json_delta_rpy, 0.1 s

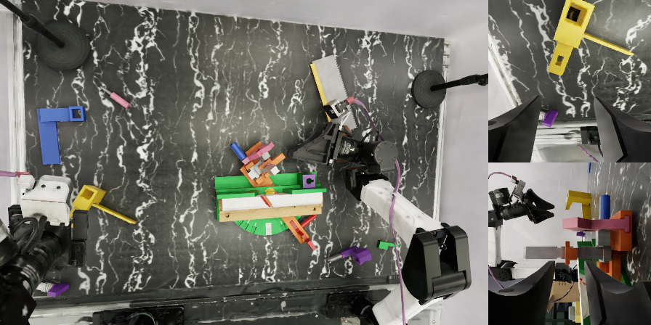R 446 -63 84, 20 98 -1, 1 -1 -100, 32. L 284 415 161, 25 2 -97, -12 -99 -5, 55. Camera 458 179 723, -6 -18 -98, 2 -98 18

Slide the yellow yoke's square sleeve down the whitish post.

{"left": {"position": {"x": 4.0, "y": 2.2, "z": -9.5}, "rotation": {"roll": -0.7, "pitch": -1.9, "yaw": -2.9}, "grip": 0.61}}
